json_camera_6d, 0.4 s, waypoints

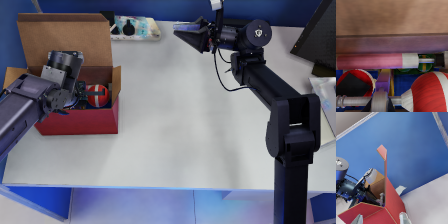R 25 -199 786, -98 -12 -13, -4 -56 83, 36. L -242 -47 826, -7 -8 99, 100 -1 7, 12. Camera 868, 5 -43 -90
{"right": {"position": [0.025, -0.199, 0.786], "rotation": [0.177, -0.820, -0.544, -0.042, -0.558, 0.829], "gripper": 0.036}, "left": {"position": [-0.242, -0.047, 0.826], "rotation": [-0.007, -0.997, -0.081, 0.998, -0.013, 0.069], "gripper": 0.012}}

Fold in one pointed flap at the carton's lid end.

{"right": {"position": [0.025, -0.199, 0.787], "rotation": [0.176, -0.820, -0.545, -0.042, -0.559, 0.828], "gripper": 0.036}, "left": {"position": [-0.243, -0.046, 0.833], "rotation": [-0.010, -0.996, -0.088, 0.997, -0.017, 0.078], "gripper": 0.026}}
